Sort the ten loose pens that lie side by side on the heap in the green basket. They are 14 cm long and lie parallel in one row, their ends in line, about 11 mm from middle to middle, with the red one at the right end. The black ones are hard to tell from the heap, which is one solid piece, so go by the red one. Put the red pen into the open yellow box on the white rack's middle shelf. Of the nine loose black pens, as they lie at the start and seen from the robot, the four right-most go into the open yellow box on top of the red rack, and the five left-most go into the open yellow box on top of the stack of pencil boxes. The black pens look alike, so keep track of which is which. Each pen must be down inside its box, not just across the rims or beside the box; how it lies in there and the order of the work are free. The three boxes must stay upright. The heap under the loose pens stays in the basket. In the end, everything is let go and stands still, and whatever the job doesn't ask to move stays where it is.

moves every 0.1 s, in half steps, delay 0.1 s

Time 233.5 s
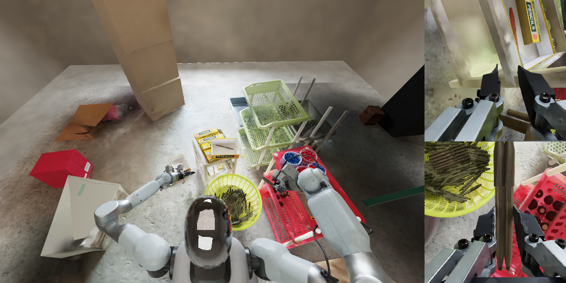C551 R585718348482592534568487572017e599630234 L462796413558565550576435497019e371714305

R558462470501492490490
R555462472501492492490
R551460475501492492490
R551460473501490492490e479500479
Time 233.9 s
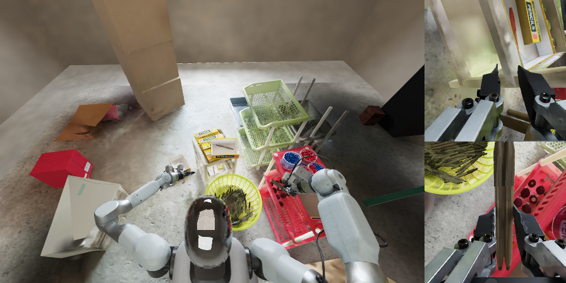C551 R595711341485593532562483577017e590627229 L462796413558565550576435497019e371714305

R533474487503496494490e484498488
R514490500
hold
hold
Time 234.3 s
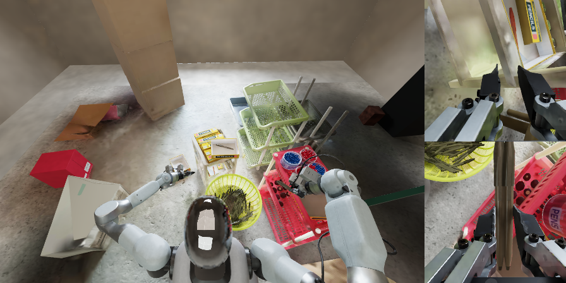C551 R600707338487594533559481578017e588627227 L462796413558565550576435497019e371714305

hold
hold
R512502502500498500490e505500505
R541504506498496502490e513494524
R582512507494494503490e522490545
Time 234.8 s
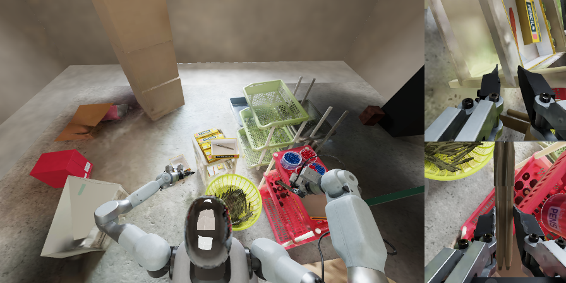C551 R602707339487594533558481579017e588627229 L462796413558565550576435497019e371714305

R619522500492494501490e529488563
R643532484488494500490e532490572
R655538464483496496490e535494574
R647538451481496495490e532498568
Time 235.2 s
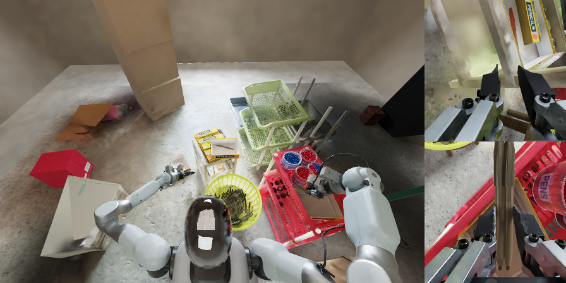C551 R626712336485596524552487584017e593625240 L462796413558565550576435497019e371714305

R620532449483496494490e524500555
R578520463489498495490e515502534
R532506483e506500513
R508502497
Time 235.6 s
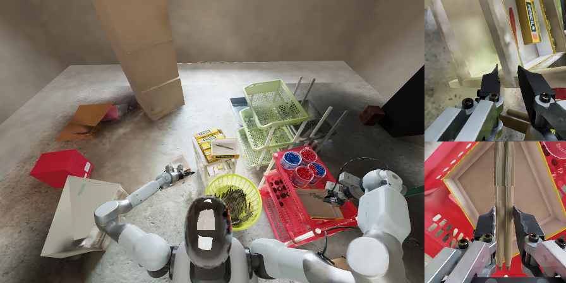C551 R646718328488598515550493586017e598625250 L462796413558565550576435497019e371714305

hold
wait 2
L511484478508512511500
L522468457513522520500
L534458443513526522500
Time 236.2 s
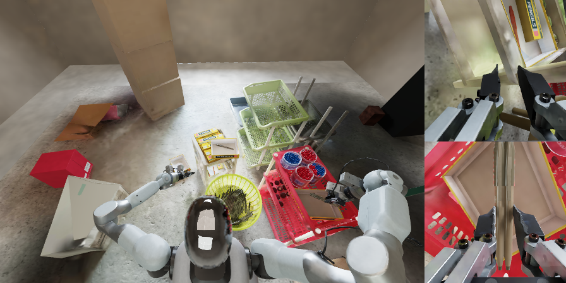C551 R647718328488598514550493586017e598625250 L462795410556566550579440491019e370712304

L536460440513526524500
L536462440512526525500
L538462440512524525500
L541464444511522523500
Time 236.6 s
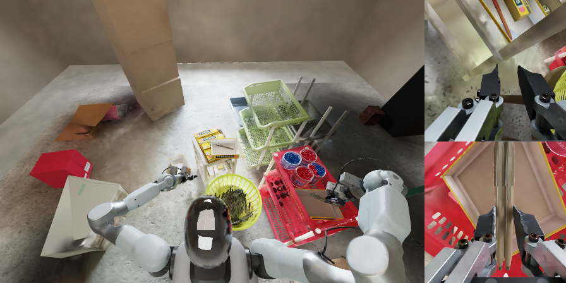C551 R647718328488598514550493587017e598625250 L468787400552572547586457471019e368708302

L544466441509522521500
L547470445507520521506
L555472446507518519506
L559476447504514518500
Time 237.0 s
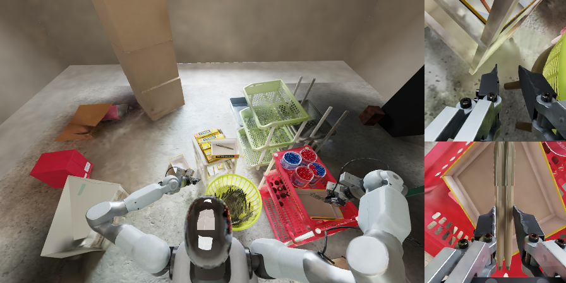C551 R647718328488598514550493587017e598625250 L476781389545577545587474457021e369705304

L560480449502512516500
L564482455502510514500
L565486459502506512500
L567488460499502510500
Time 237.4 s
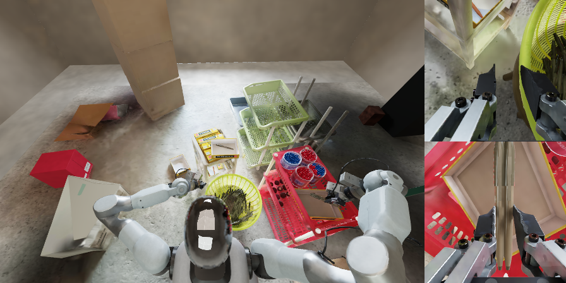C551 R647718328488598514550493587017e598625250 L487778381539581543586485452024e375704313

L565492463497500510500e559484575
L568492466497500508500e567484575
L564496469495498509500
L564500469495498509500
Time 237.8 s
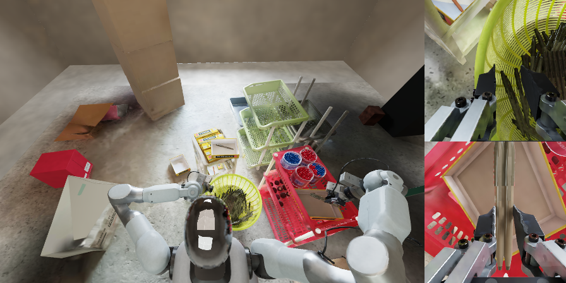C551 R647718328488598514550493587017e598625250 L501776373532585542588490453024e387702328

L565500475497496508500
L563510473497496508500
L561516471495496509500
L551532473495496509500
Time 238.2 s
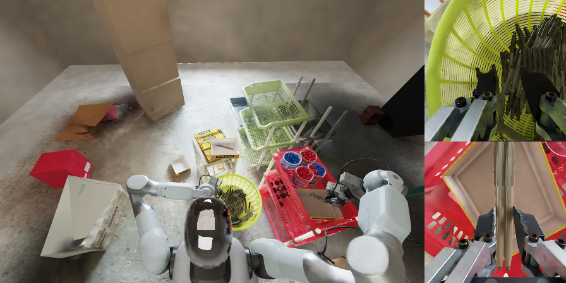C551 R647718328488598514550493587017e598625250 L514778367525588540590494456024e404703340

L547544475495496507500
L533560477495496507500e564506525
L524564481497496506500e555502519
L512562486497498506500
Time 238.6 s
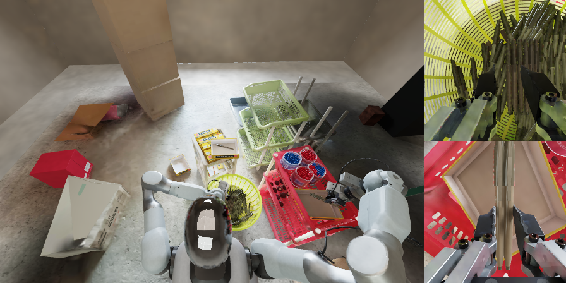C551 R647718328488598514550493587017e598625250 L523787363520590538591497459024e419705347

L509554489
L505544489
L505526491e517496506
L505522493498498502500e519492505
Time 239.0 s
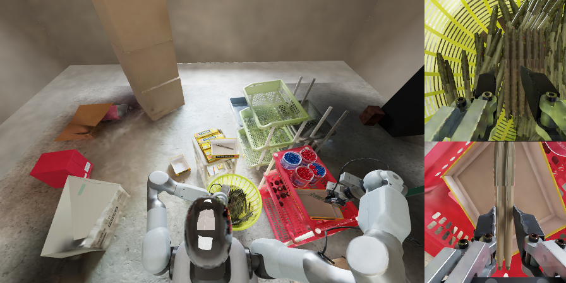C551 R647718328488598514550493587017e598625250 L524797361518591537591498460024e424708348

L504520497
L503522494
L501520494
L503516494
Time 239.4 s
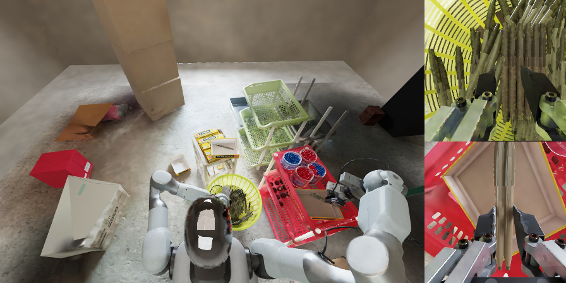C551 R647718328488598514550493587017e598625250 L525800360517591538592499461024e427708349

L503516494e512498502
L503516494498500500500e513498504
L502514498
L502508498
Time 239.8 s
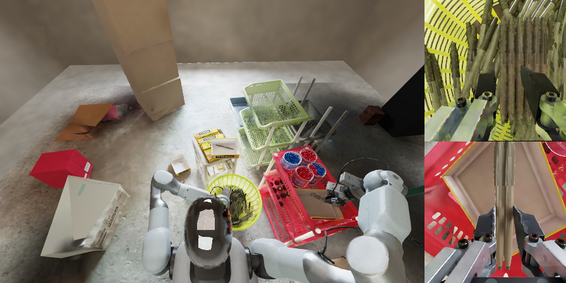C551 R647718328488598514550493587017e598625250 L525803359517591537592499461024e428709349

L501506496
L501502496
L501502496
L501502496
L501502496
L501502496
hold
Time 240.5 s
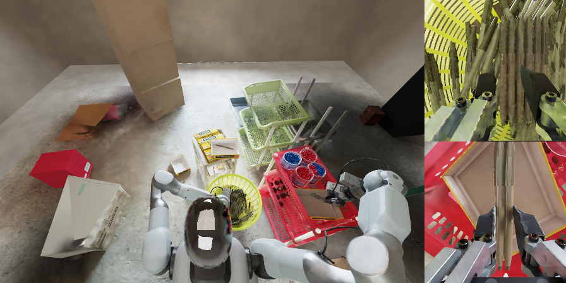C551 R647718328488598514550493587017e598625250 L526804359516591537592499461024e429709349

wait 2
R502512500
R502524500498500502490
R500530498499500504490
R502530498499500504490e503498522
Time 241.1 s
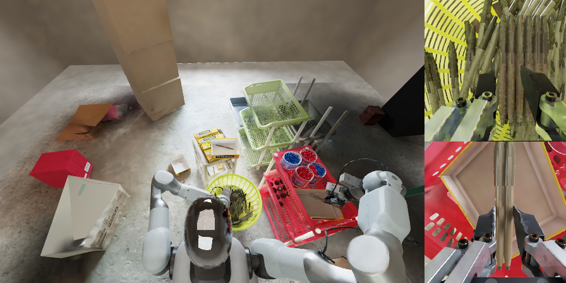C551 R647721328487598514550494586017e599625251 L526804359517591537592499461024e429709349

R500518498e493492523
R502518498
R502522500500500502490
R500530498
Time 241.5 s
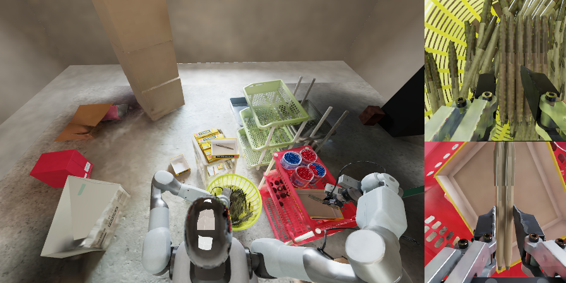C551 R648725328485598514550495586017e600625254 L526804359517591537592499461024e429709349

R502532498499500504490e507502521 Le506490503
R500520498e499496522 Le506490503
R502520498 L501498504
R502522500498500502490
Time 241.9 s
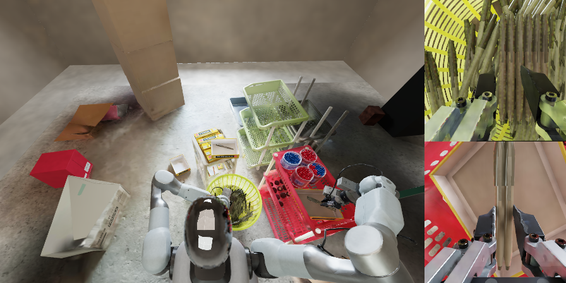C551 R648730328483598513550497587017e601626257 L526805359516592537592499461024e429708350

R500530498
R502530498499500504490
R502518500
R502514500e502500514 L500508500498500502500
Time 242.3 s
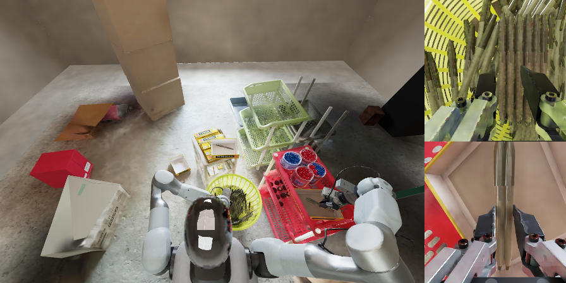C551 R648735328481597513550499587017e604627259 L526805359517592537592499461024e429708350

R502514500e498498516 L500516498
R502516498498502502490 L498520498
R500516498 L498520498
R500514500 L498518498498502500500
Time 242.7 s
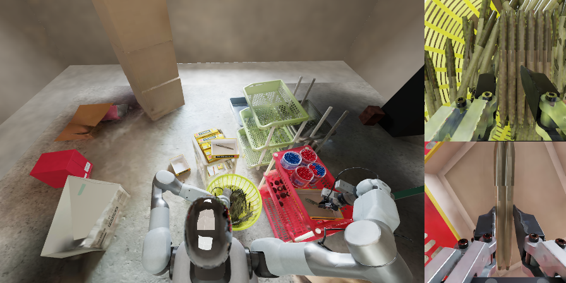C551 R648738328480597512550499586017e604627261 L526807359516592536592500460024e430709350

R502512500 L500516498
R502512500 L498514498
R500512498 L498514498e493522495
R498508498 L498510498e493522495
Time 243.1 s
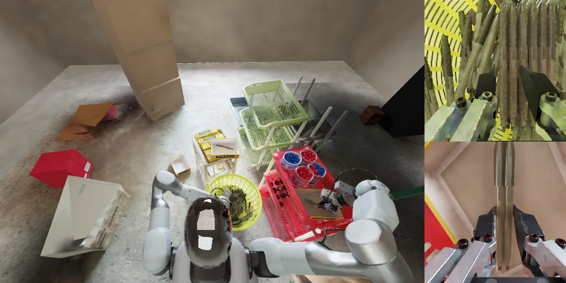C551 R649741328480597513551500586017e605628262 L526810358516592535591500459024e430711349

R498510498 L496508501
R498512498e500500514 L496506503
R498512498e500500514 L498506502
R498510498 L498506500
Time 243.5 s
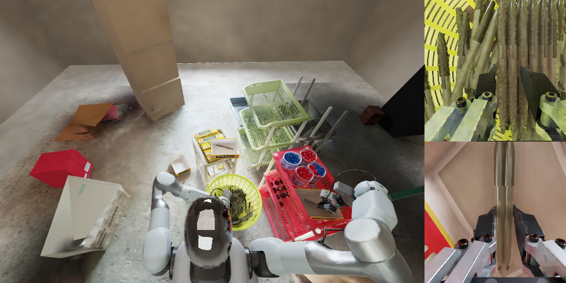C551 R649743328479597513551500586017e606628263 L526811358516592535591500459024e430713349

R498508500 L498508500
R498510498498498502490 L498508500
R498512498 L498508500
R500510500 L500506500e495518495
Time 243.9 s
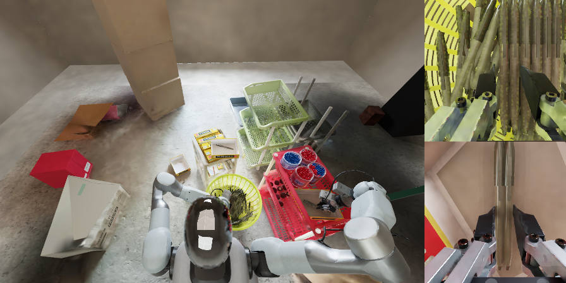C551 R648745328479597512550501586017e606629264 L525813358516592535591500459024e430714349

R500508502 L500508500e493520495
R500510502 L498508500
R500506500500500500514 L496504503500500500475
R498502500500500500513 L496502503500500500475
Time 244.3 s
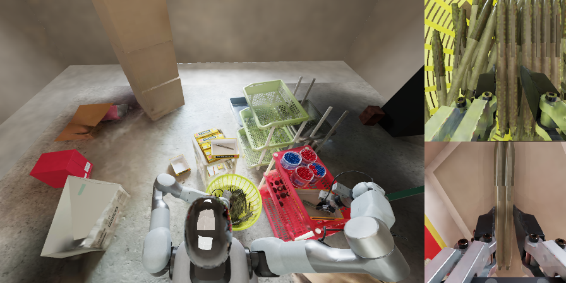C551 R649746328478597512550501586018e607630264 L526814358516592535591499459021e429716348

R498500500500500500511 L496502503498500500483
L496502501498500500483
L496502501500498500483
hold
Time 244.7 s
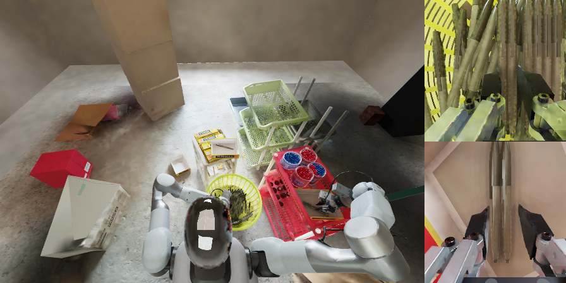C551 R649746328478597512550501586029e607630264 L526814358517592535591499459017e429716348

hold
hold
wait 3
L500454512502502500490
L502406526504502499490
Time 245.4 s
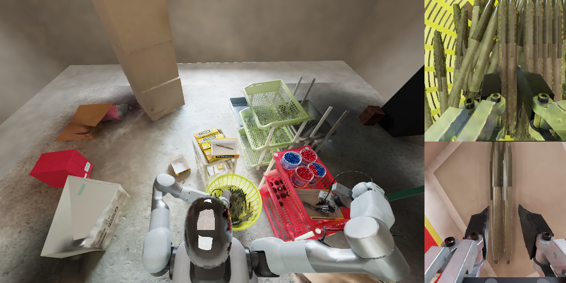C551 R648747328478597512550501586029e607630264 L525813358516592535591500459017e428715348

L512376541509502495490
L509378535509504495490e476444501
L503382534507508495490
L502382540507510495490
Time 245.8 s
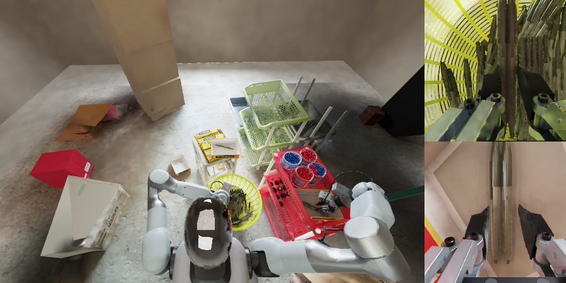C551 R648747328478597512550501586029e607630264 L525788365519591538590500456017e423703348

L496382545510512497490
L494384545509514495490
L489386548509516495490
L483388551509518495490
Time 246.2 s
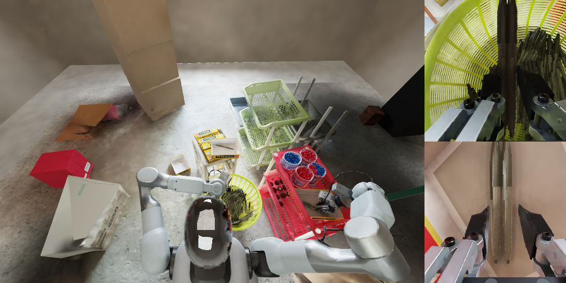C551 R648747328478597512550501586029e607630264 L523768373524588541586501449017e415692346

L483388555509518495490
L480388559510518497490
L483394567509520495490e461442467
L482398575507522495490e475352439
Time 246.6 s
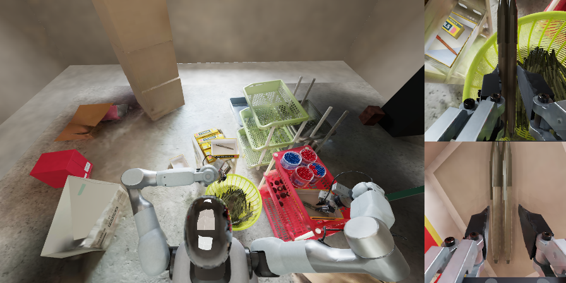C551 R648747328478597512550501586029e607630264 L520747383532585541577502436017e406680339

L480414586508522497490
L475422596508522499490
L478446590504520499490e547382449
L482456587506516499490e543436478
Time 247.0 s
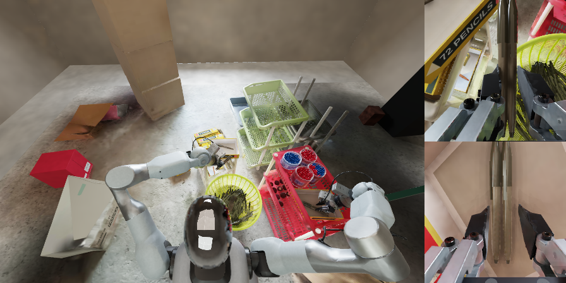C551 R648747328478597512550501586029e607630264 L518732397543583536564501423017e407653328

L490470584504516497490
L497480579502518498490
L499488579500518498490e544504526
L503488578499518496490e554502527
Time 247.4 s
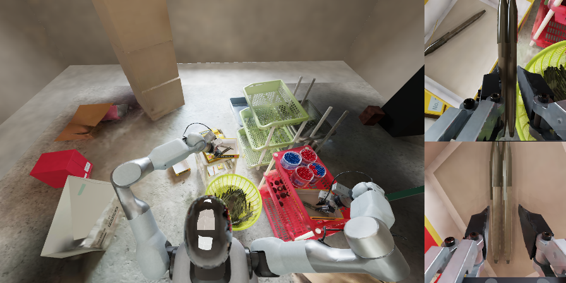C551 R648747328478597512550501586029e607630264 L517727412549582530551501414017e414648328

L499488583502516498490
L497492583502516498490
L507498578499516496490
L511506577499514496490
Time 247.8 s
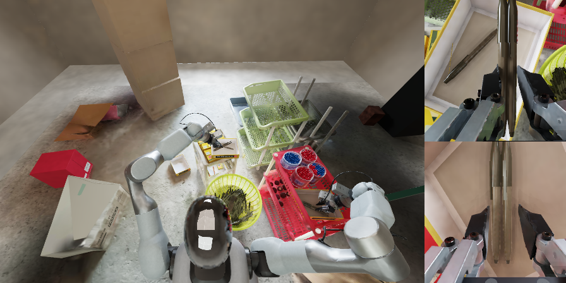C551 R648747328478597512550501586029e607630264 L518727427554581522538499408017e425652335

L518528556502508498490
L523546535
L520558511
L512560502
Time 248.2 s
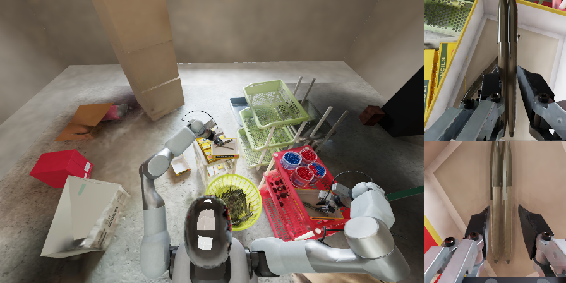C551 R648747328478597512550501586029e607630264 L521734436556580520534499406017e434660343

L506550499
L504542497
L504520497
L502504498
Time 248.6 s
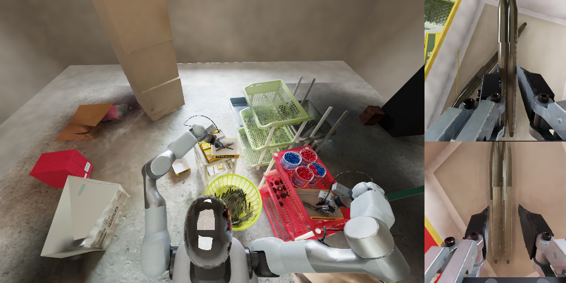C551 R648747328478597512550501586029e607630264 L522744436556580520534499406017e434665345

L502496500500500500514
L502496500500500500513
L502496500500500500511
L502494500
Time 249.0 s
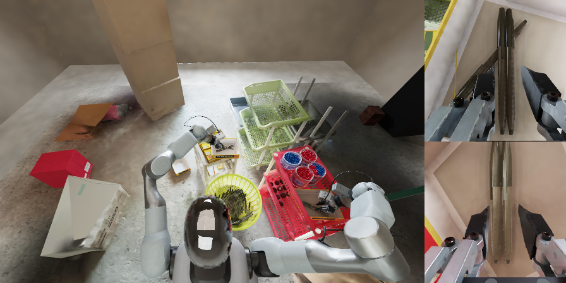C551 R648747328478597512550501586029e607630264 L522745436556580519534499406027e434665345

L502494500
L502494500
L502496500
L502496500
hold
L495462497
L489428495
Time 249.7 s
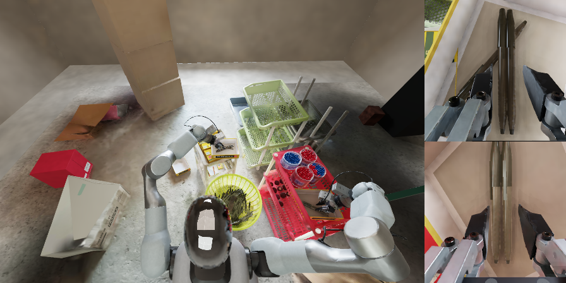C551 R648747328478597512550501586029e607630264 L522744436556581519534499406029e434664344

L484408498
L480412499
L488450500
L494484503e492502499
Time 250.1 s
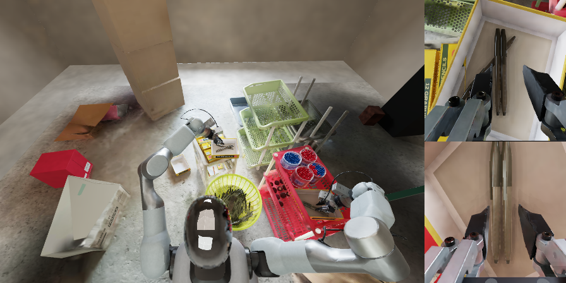C551 R648747328478597512550501586029e607630264 L520728435556580519534499406029e433658341

L498504500e492510503
hold
hold
hold
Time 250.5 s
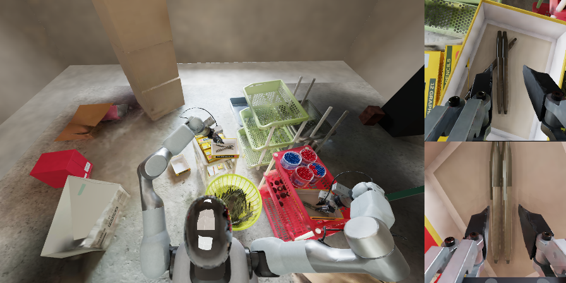C551 R648747328478597512550501586029e606629264 L520727435556580520534499406029e433658341

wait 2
R498458500504502497500
R496416501507502495500
R496394501509502495500
R492398499507502495500
R477404507507504495494
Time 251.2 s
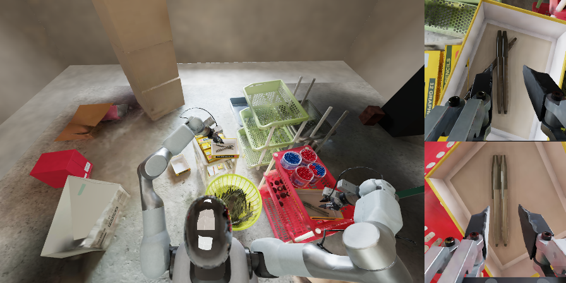C551 R647730328481597516551496586029e599624258 L520727435556580519534499406029e433658341

R462408515509504495494
R446428518510504497495
R436444519508504497500e433472483
R438460517506504497500e440476490
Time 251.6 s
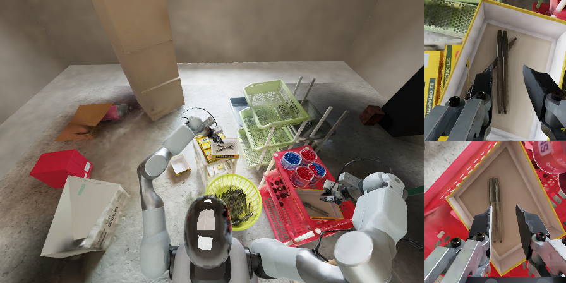C551 R638713331485596523554488583024e588619252 L520727435556580519534499406029e432658341

R447468513
R447472513504502499500
R448470515506504499500
R469482508
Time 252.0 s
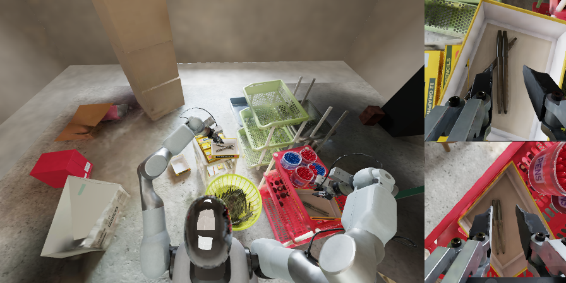C551 R627706334487595527556485581024e578615249 L519727435556580519534499406029e432658341

R490496501
Re507504493
hold
hold
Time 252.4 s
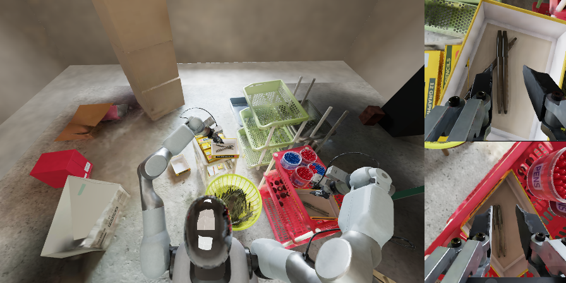C551 R625704335488595528557483580024e575615247 L519727435556580519534499406029e432658341

hold
hold
R491504509502498502500e502500502
R467512539507500507500e505500507
R434524574514502514500e508500515
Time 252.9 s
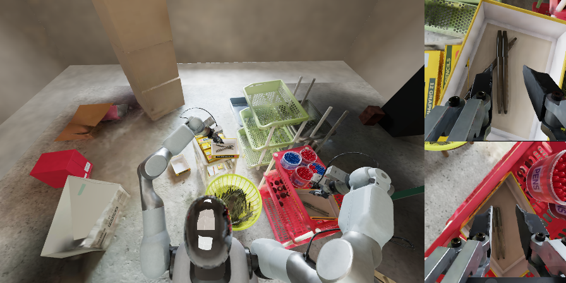C551 R623705337486594530557483580024e576615248 L519727435556580519534499406029e432658341

R402536594519504522500e511498521
R377544604522508527500e512500527
R361552602519514532500e514500530
R355560589513518537500e519500536
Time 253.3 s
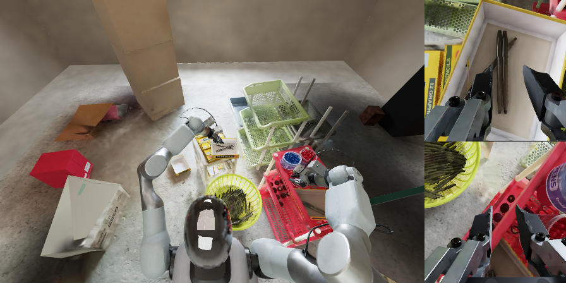C551 R603711359474585546565480573024e578615252 L519727435556580519534499406029e432658341

R358568570507524535500e519502538
R369578544498530533500e519502536
R379588515490530532500e519504536
R395594486483530527500e519504534
